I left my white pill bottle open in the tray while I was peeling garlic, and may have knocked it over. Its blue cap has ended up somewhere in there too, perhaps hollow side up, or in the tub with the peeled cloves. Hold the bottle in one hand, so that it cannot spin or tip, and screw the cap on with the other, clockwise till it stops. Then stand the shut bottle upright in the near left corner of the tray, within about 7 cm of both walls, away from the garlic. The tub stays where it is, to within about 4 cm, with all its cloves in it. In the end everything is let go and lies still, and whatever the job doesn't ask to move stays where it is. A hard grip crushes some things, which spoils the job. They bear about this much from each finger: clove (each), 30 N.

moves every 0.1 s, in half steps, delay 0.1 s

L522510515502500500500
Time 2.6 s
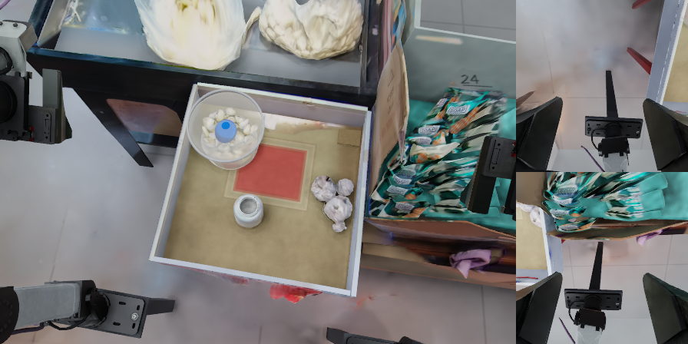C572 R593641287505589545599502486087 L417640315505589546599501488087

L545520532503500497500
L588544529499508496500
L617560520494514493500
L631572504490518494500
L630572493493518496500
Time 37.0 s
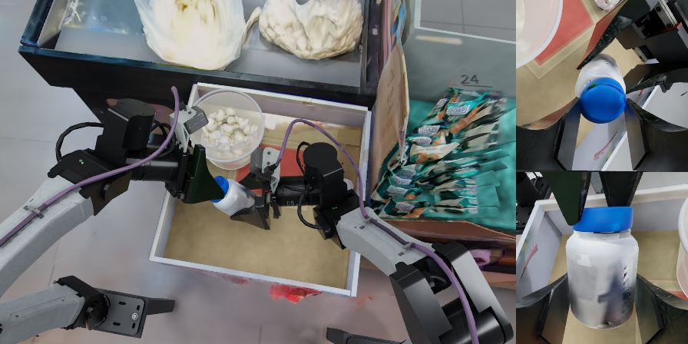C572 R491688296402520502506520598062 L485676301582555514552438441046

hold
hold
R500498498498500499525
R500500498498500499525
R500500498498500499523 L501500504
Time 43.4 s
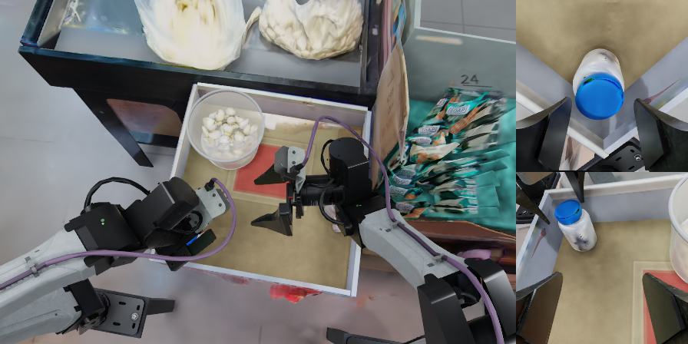C572 R501685296402520501505519598086 L468694280534591523555500417067

L507488504
L508478506
L500452502
L495428497
L495408497505500495500
L490408494
L490440492
L490468494
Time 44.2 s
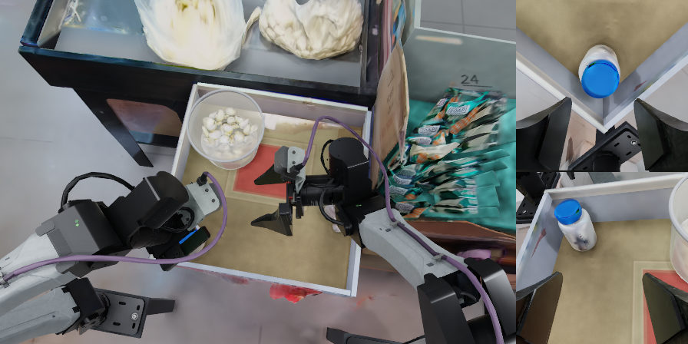C572 R501685296402520501505519598086 L467681280537590525555500417067

L493486496
L498488500
L503486503
L505484505
L508486506
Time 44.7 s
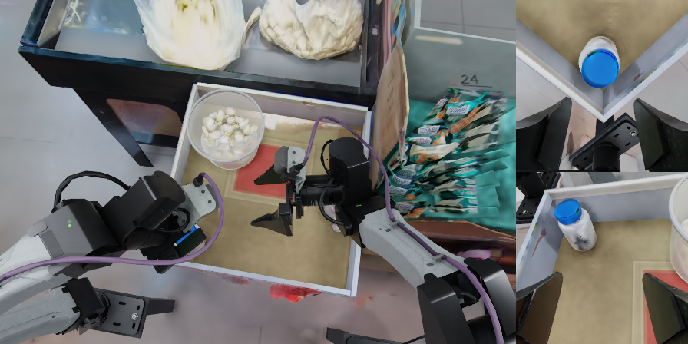C572 R501685296402520501505519598086 L465680278534591523555500417067

L505490505
L503496503
hold
hold
hold
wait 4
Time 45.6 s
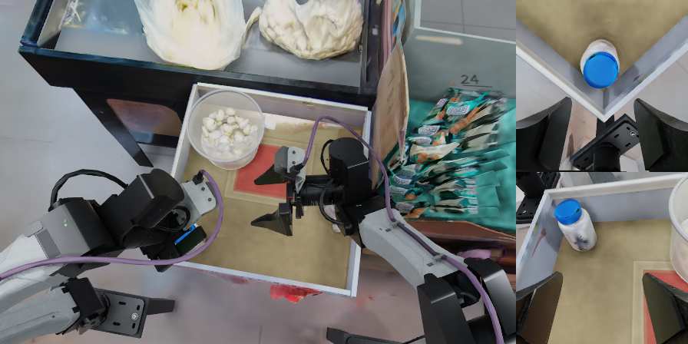C572 R501685296402520501505519598086 L466679279535590524555501417067

hold
hold
hold
hold
hold
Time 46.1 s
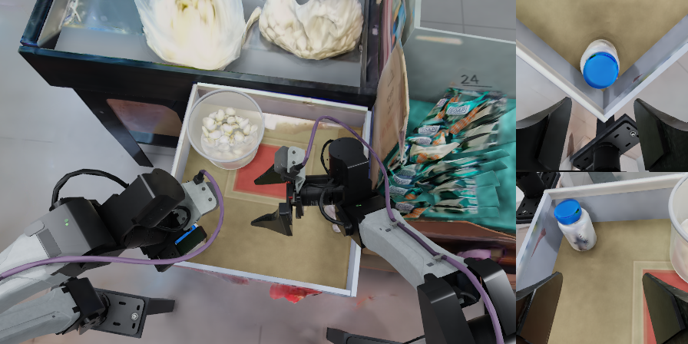C572 R501685296402520501505519598086 L466679279535590524555501417067

hold
hold
hold
hold
hold
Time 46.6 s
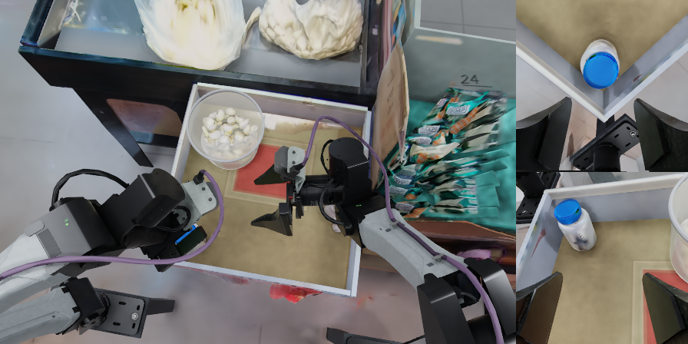C572 R501685296402520501505519598086 L466679279535590524555501417067

done
